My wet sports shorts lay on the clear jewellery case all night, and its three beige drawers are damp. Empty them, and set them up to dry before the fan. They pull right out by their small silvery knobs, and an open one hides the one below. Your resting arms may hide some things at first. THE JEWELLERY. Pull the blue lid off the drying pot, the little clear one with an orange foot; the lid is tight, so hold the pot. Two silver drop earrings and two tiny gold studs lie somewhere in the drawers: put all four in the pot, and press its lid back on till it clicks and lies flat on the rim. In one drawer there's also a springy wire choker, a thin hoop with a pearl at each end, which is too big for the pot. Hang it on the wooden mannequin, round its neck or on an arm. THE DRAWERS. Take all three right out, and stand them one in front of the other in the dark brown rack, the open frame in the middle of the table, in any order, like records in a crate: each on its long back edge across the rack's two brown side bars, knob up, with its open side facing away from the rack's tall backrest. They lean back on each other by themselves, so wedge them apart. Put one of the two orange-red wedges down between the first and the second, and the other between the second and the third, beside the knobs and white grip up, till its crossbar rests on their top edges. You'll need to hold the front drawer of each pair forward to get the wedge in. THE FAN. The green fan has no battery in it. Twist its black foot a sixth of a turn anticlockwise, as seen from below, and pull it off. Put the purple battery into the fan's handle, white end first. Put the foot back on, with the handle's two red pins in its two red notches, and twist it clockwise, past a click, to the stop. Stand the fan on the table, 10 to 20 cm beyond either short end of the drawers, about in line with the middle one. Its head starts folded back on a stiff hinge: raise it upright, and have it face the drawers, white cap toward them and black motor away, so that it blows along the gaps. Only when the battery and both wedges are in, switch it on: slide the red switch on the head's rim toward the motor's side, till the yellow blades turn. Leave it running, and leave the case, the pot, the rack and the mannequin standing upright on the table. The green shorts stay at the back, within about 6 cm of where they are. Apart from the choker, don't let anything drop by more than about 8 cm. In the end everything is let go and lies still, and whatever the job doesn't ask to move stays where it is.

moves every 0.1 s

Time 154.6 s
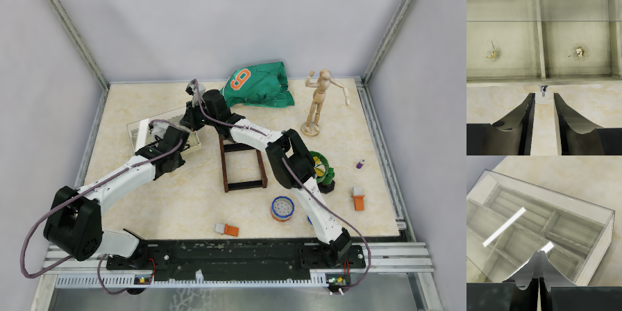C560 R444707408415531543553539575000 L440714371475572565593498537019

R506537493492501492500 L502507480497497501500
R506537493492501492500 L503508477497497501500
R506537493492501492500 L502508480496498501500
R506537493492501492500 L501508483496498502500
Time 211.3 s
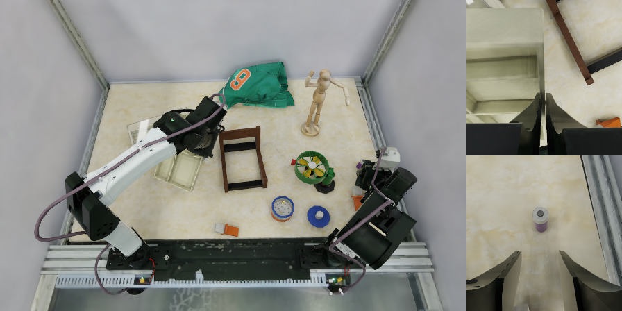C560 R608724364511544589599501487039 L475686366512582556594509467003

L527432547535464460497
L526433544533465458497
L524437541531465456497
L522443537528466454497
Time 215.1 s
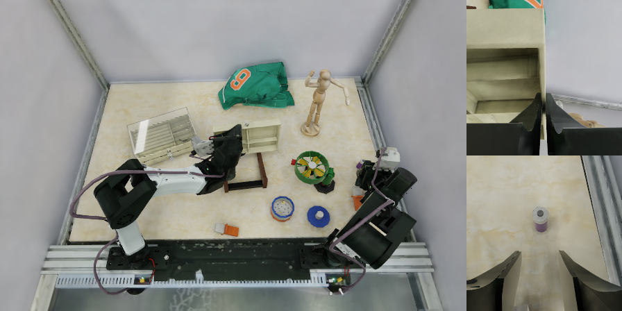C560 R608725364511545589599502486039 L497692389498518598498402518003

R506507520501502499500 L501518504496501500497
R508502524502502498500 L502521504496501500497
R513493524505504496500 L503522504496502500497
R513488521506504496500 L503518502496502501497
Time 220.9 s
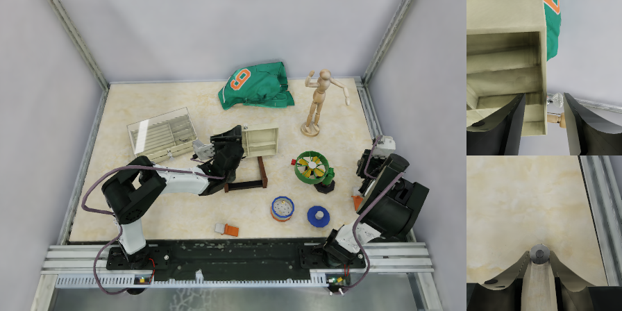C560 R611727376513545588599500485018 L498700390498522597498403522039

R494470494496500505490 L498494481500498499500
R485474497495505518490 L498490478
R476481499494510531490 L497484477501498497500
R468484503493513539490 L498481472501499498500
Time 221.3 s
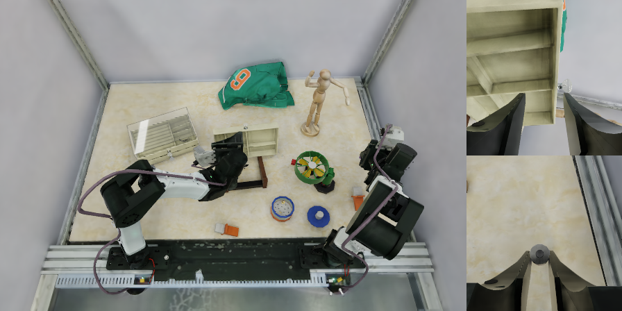C560 R608716378511547588597513481018 L498701384498524597500403524039

R466483506493514542490 L500481467
R465481506493514541490 L497486466498501502500
R465480505493514539490 L492491467496502506500
R460476501492513537490 L475508472488510521500
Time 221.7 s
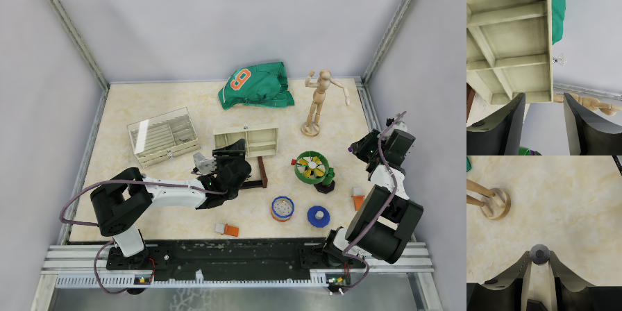C560 R599709382503554584584545469018 L499698374500525597504403525039

R456472499491513536490 L463522475482518535500
R450467494490510529490 L452529477477523542500
R446465489489508523490 L448529480475524544500
R442470481487504514490 L445528483475524543500
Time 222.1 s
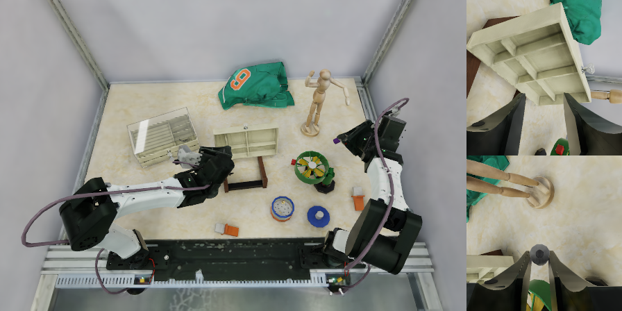C560 R583698383493559581568562461018 L485702370502542591539416538039

R442476475485502507490 L443527483475524543500
R437486466481496505490 L439528487476523543500
R434493460478491504490 L437526491476523543500
R436500455475487504490 L437522497477523543500
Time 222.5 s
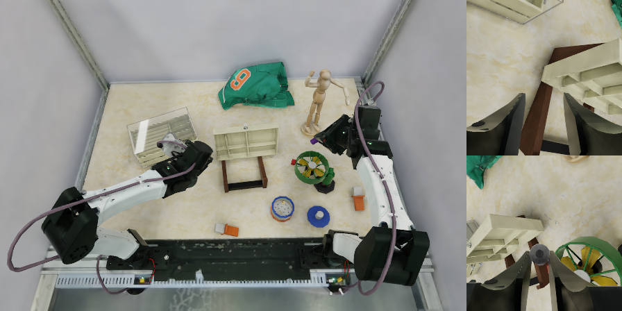C560 R561690377482568571569560460018 L464710370493561579573449545039

R439504453474485503490 L437516503477523542500
R439508451473482506490 L441509510479520536500
R437512451472479509490 L443508514480517531500
R441520452471480510490 L454509512483512523500
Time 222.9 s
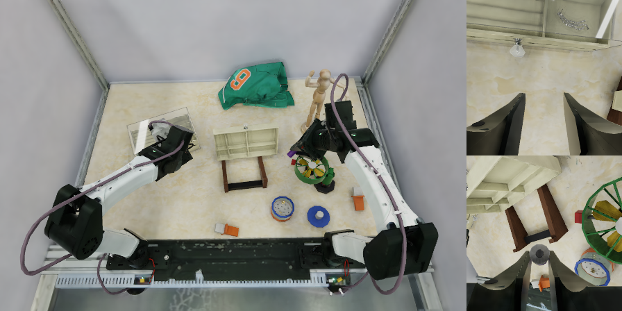C560 R540690365466580549575554463018 L443714375478570567590487543039

R444522454472480511490 L465507509486508516500
R446526455472485509490 L484501506492507508500
R446529456471490507490 L496497504496506503500
R450537459472498498490 L503494502499505500500
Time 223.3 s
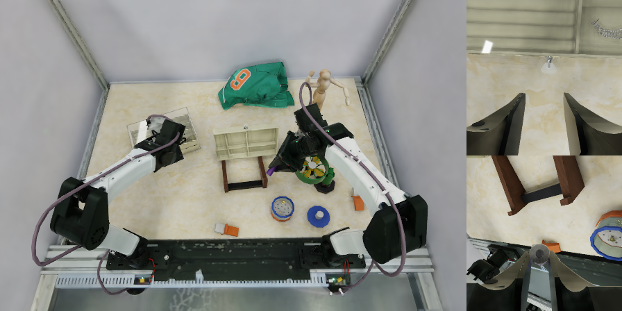C560 R523698353455587522578550463018 L436716376472574562592502539039

R456546462473505489490 L504494503500503499500
R469551468481511479490 L504494503
R480552475489515472490 L504494503
R487549476496515468490 L504494503
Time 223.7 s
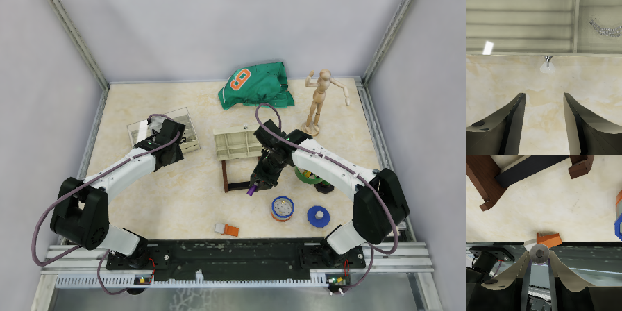C560 R509712342471596506585528455018 L436716376473574562593502538039

R490548475499514466490 L503495502
R490542474500508470490 L501497501
R490535475499504474490
R500521485499503482490
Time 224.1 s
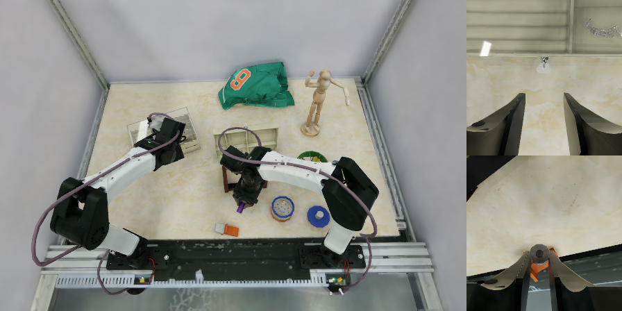C560 R500725333496600506588507453018 L437715377475574562593501537039

R508511494500504488490
R515504499500504491490
R516502499499503492490
R515501498499502493490
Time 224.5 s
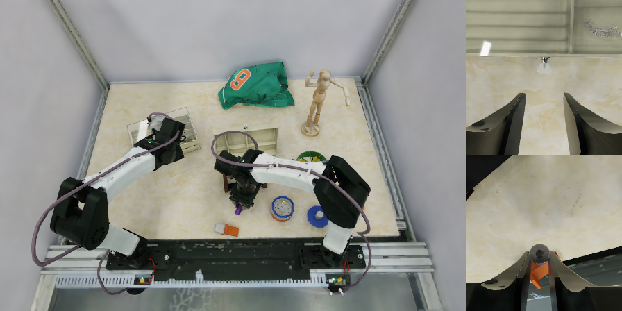C560 R500727333500600507587503451018 L437715377474574562593501537039

R514501498498502494490
R512502498498501495490
R509501498499501496490
R506501500
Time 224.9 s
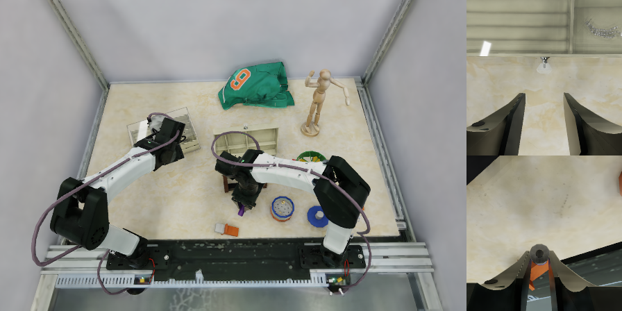C560 R502727332505600506587499451018 L437715377474574562593501537039

R503501500
hold
hold
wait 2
R499508500500500500507
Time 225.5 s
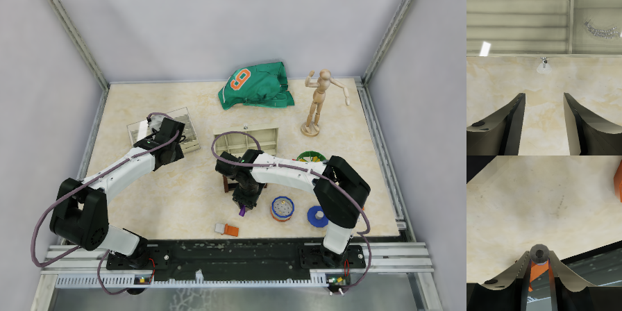C560 R503727332506600506587498451018 L437715377475574562593501537039

R499514500
R499514501
R499516501
R499516501500500502500
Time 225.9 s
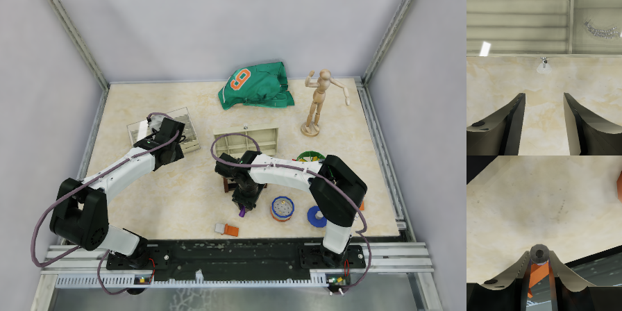C560 R503730332507600506587497450018 L437715377475574562593501537039

R499516500
R500516500
R499515500
R499512500
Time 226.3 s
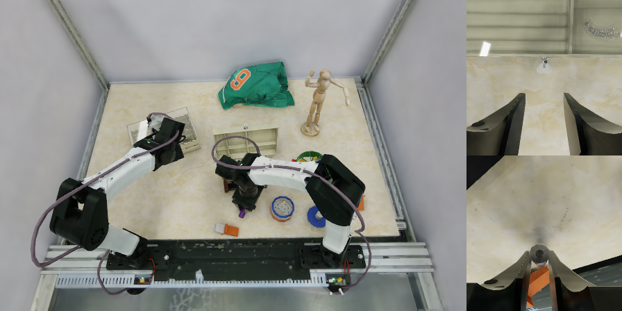C560 R503733332506600506587498450018 L437715377475574562593501537039

R501512499
R502512498
R503511497499499500500
R503511497
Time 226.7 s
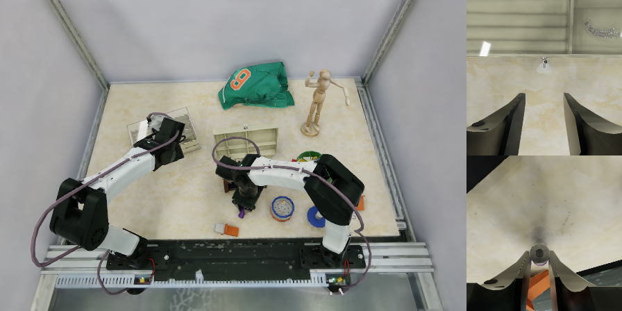C560 R503734333506600506587498450018 L437715377475574562593501537039

R502510497
R502510497
R503510497
R502510497499499500514
R502509497499499500514
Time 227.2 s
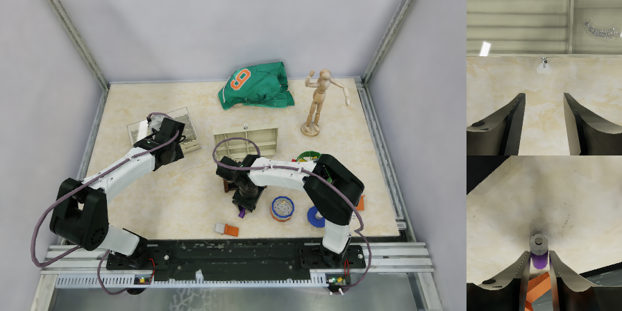C560 R503735332506600506587498450025 L437715377475574562593501537039

R502507497499499500512
hold
R498498499
R499498499
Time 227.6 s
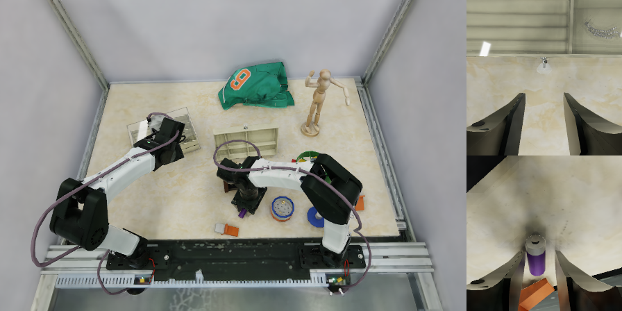C560 R503737332506600506587497450032 L437715377475574562593501537039

R500498499
R500498499
R500498498
R500498498
R500498499
R500498500
R499497500
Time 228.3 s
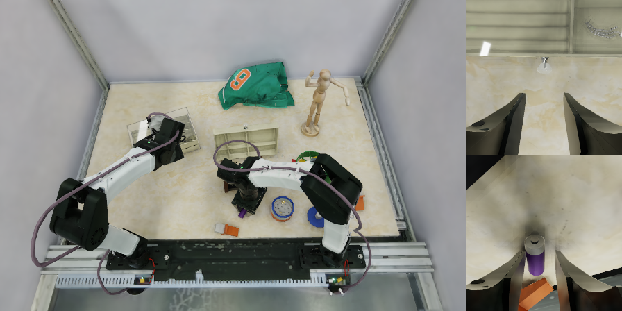C560 R503737332506600505587497451032 L437715377475574562593501537039

R499497500
R499497500
R499498501
R499498501
R499498501
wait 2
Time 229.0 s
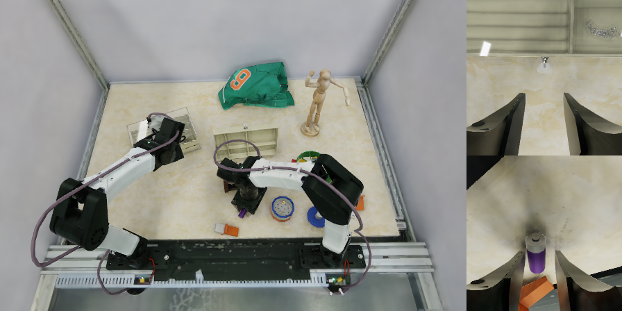C560 R503737332505600505587498451032 L437715377475574562593501537039

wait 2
R499494501
R499489501
R500483500500500499500
R501478499499500498500
R502471499
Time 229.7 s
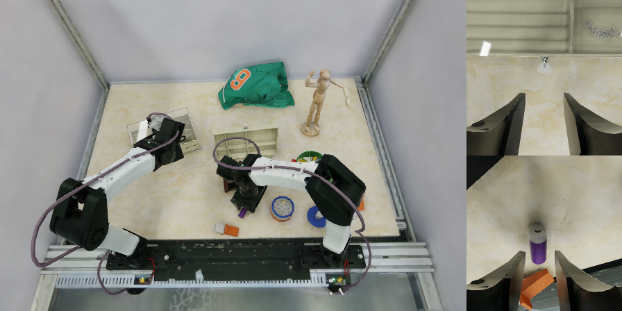C560 R503733332505600506587499450032 L437715377475574562593501537039

R504466498498500497500
R503458497494493500500
R501452497489485503500
R496441501486482509494
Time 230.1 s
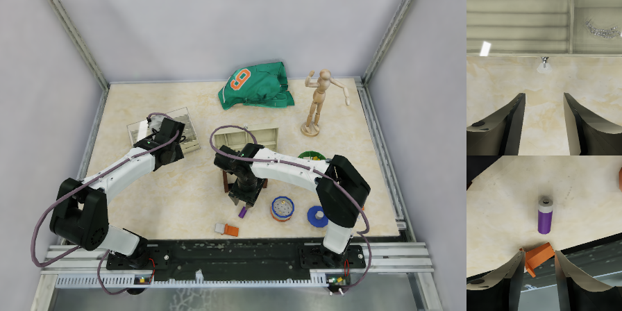C560 R501720333501600503590501456031 L437715377475574562593501537039

R493434506484481513494
R488433517487487517488
R484437524490493519492
R482453534494501517490
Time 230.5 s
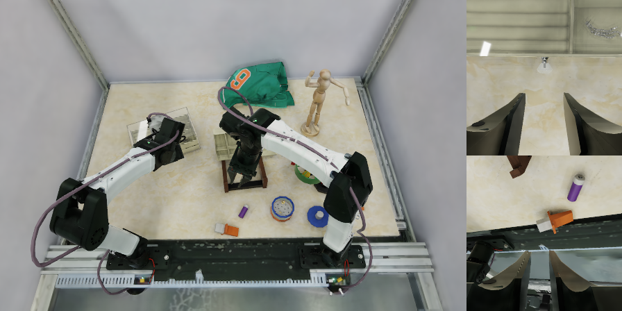C560 R495696343479598498591519463019 L437715377475574562593501537039

R481464541497507515495
R473472551502513516493
R465475561506518519500
R461479569513518518494
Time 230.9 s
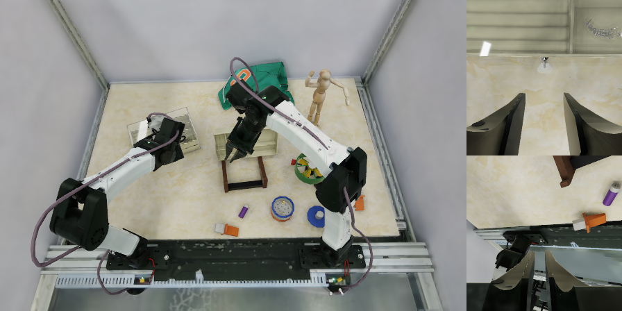C560 R490685359464593506582535454010 L437715377474574562593501537039

R457482577519517517500
R451481579526510518491
R448480580531504519494
R447480576536494519500
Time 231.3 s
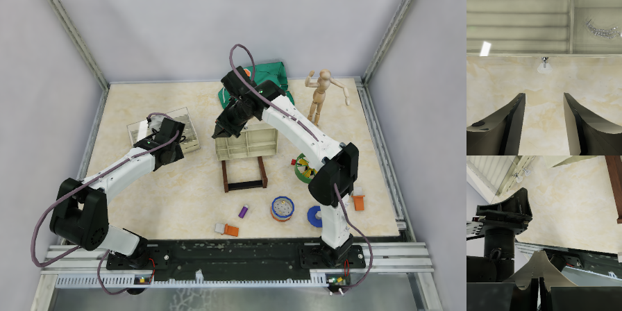C560 R478680377451583527571556458000 L437715377474574562593501537039

R445479573541485518500
R446482566545478517500
R446483559547474516500
R447488551547473514500
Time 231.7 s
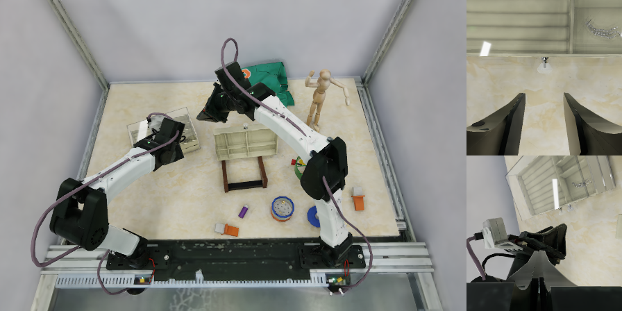C560 R465676393434562543566575494000 L437715377474574562593501537039

R447497544547474511500
R447511536544476508500
R447520530542477506500
R453522524534482505500
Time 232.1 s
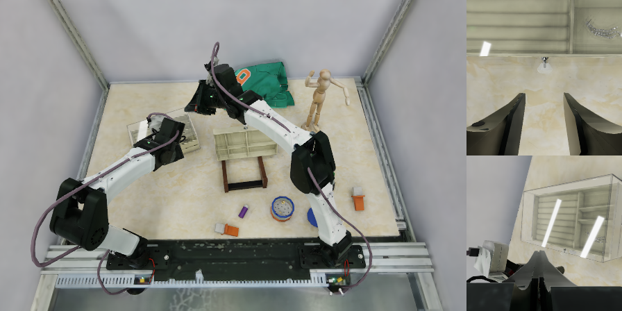C560 R454681403422542546559573534000 L437715377474574562593501537039

R456521516528485505500
R466509507520489506500
R474497502515492506500
R481489500511494506500
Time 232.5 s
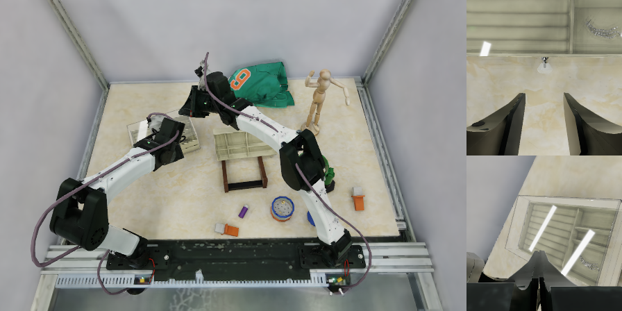C560 R448687405418536545556568548000 L437715377474574562593501537039

R484489501509496505500
R486493500507496504500
R486494499506496504500
R487494499505497504500
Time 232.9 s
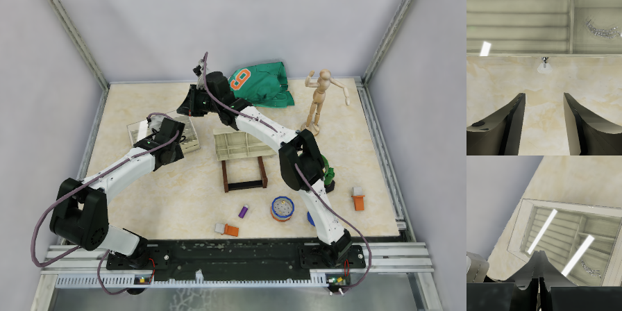C560 R446686406416532544553567552000 L437715377474574562593501537039

R490496500503498503500
R494497500502499502500
R498497502
R501498502
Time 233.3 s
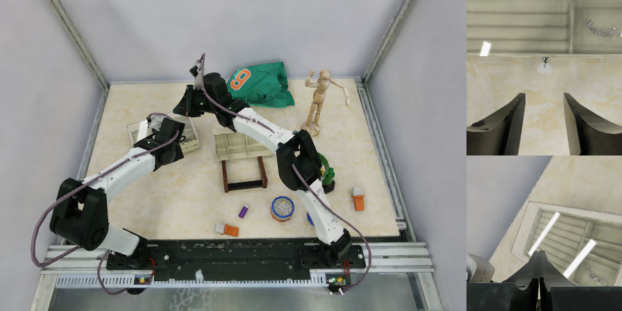C560 R444685405415529543551566555000 L437715377474574562593501537039

R502499501
R502501501
R502502501
R502502501
R502502501
R502502501
R502502501
R502502500
R502502501
R502502500
R502502501
R501502500
R501502500
R501501500
R499512499498500498507 L498505505
R497523498497500497500 L496510510
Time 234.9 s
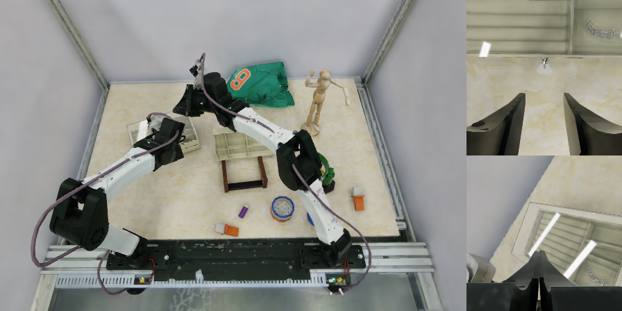C560 R444685405415528544550566555000 L436715377474573563593500538039

R495536498495499495500 L494516517500502499495
R493548497494499493500 L495521520500504500495
R491556495493499492500 L496524517498504499494
R490555493494498492500 L498523514498504499495
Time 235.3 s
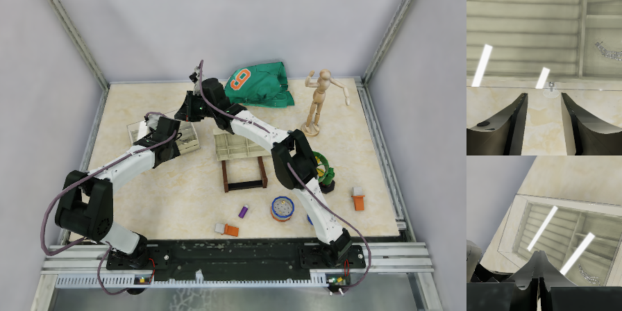C560 R443696406416535542553567552000 L433720382473573563592501539033

R491538492496498494500 L502516510498503498500
R492530492498498496500 L503511505498503498500
R492526493499498497500 L505507501498503499500
R494526494 L504506501498503499500
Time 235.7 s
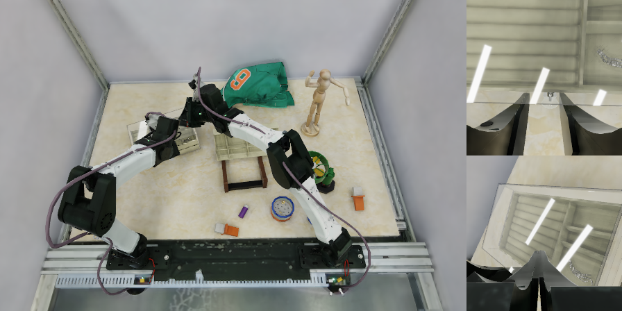C560 R442704405417539540555566550000 L432721384473573563592501538030

R495529495 L504506501499503499500
R496527495501499500500 L504506501499503499500
R496522496 L504505501
R497523495500499499500 L503504500
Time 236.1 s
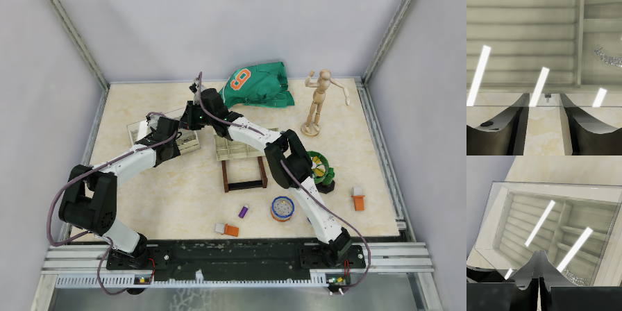C560 R442707406416536541554566552000 L433722384475573563593501536030

R499527494498499497500 L502502500
R500529493497499496500
R501532493496499495500
R502535493496499495500
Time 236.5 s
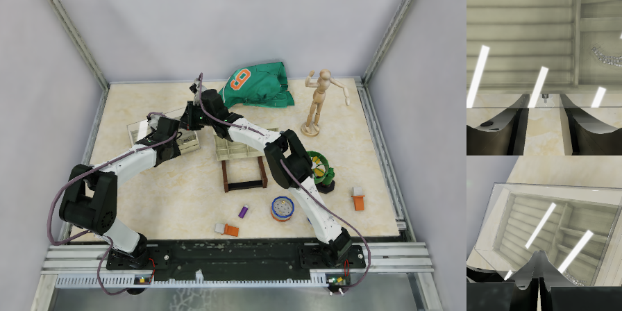C560 R441707406416535541553566553000 L433723384476574563593500536030

R502536493495499494500
R502536493495499494500 L499501499499500500495
R502536492495499494500 L499501499499500500495
R502535493495500494500 L499501499499500500494
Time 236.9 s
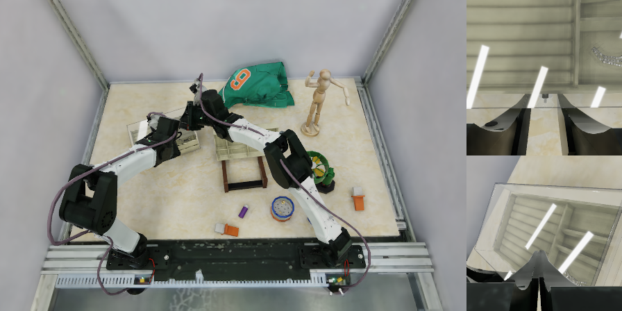C560 R441707406415534541552566554000 L433723384476574563593500536025

R502536492495500494500 L499500499499499500494
R503536493494500493500 L499500499499499500494
R503535492494499493500 L499500499500499500494
R503534492493499493500 L498500498499499501494
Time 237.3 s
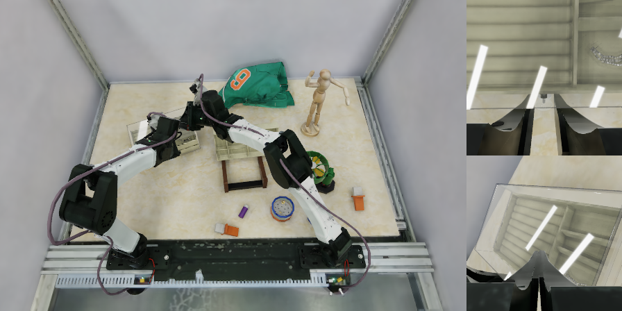C560 R441707406415532541551566555000 L434723385477574563594499535019

R503534492493499493500 L498500498499499501494
R503534492493500493500 L498500498499499501495
R503534492493500493500 L498500498499499501495
R504534492493500492500 L498500498499499501507
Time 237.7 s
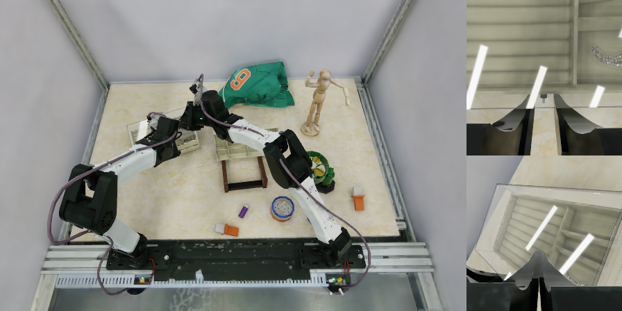C560 R441707406415532541551566555000 L434723385477574563594499535019

R504534492493500492500 L498500498
R504534492493500492500 L498500498
R504535492493500492500 L498500498
R504534492493500492500 L498500498
R504534492493500492500 L498500499
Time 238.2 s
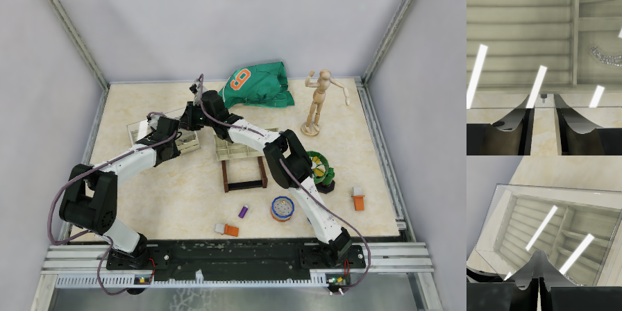C560 R441707406415532541551566555000 L434723384477574563593499535019

R504534492493500492500 L498500499
R503535491493500492500 L498500499
R504534492493500492500 L498500500
R504534492493500492500
R503535491493500492500
R503534491493500492500
R504534492493500492500
R504534492493500492500
R504534492493500492500
R504534491493500492500
R504534491493500492500 L501502493
R504534492493500492500 L504504486
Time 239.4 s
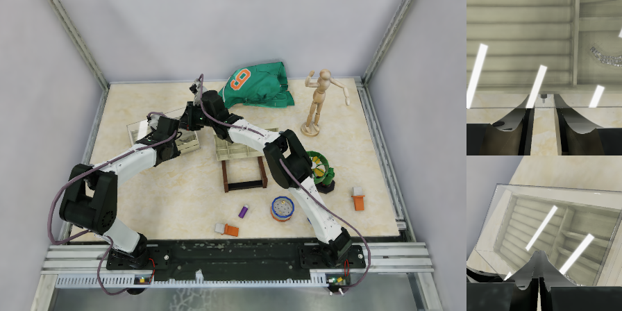C560 R441707406415532541551566555000 L434723384476574563593500536019

R504534492493500492500 L506504478501498501500
R504534492493500492500 L506504470500497500500
R504534492493500492500 L508504465
R504534492493500492500 L509504464
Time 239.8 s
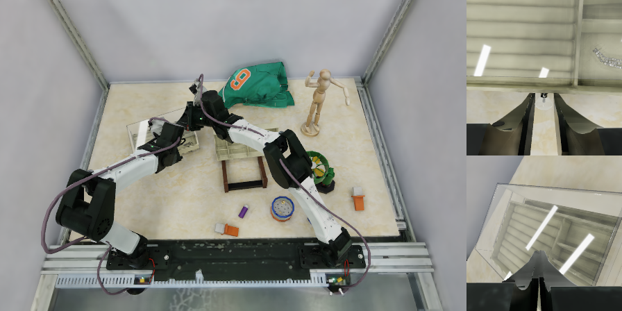C560 R441707406414532541551566555000 L435723379473572563592501538019

R504534492493500492500 L510504464
R504534493493500492500 L511504464499499498500
R504534493493501492500 L508504472
R505534493493501492500 L508504475
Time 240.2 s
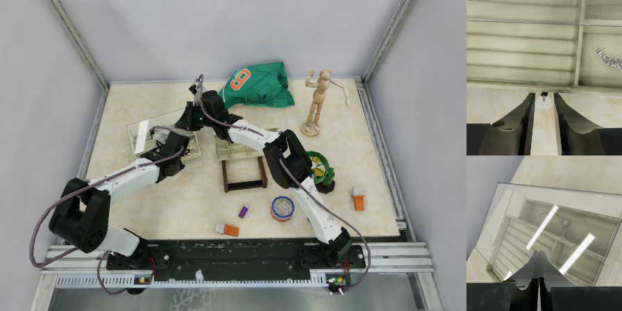C560 R440707405414531540550566556000 L437723371471572563592502540019

R505534493493501492500 L508504478498500497500
R505534493493501492500 L509504477498500497500
R505534493493501492500 L509504479498501497500
R505534494493501492500 L509504482499502496500
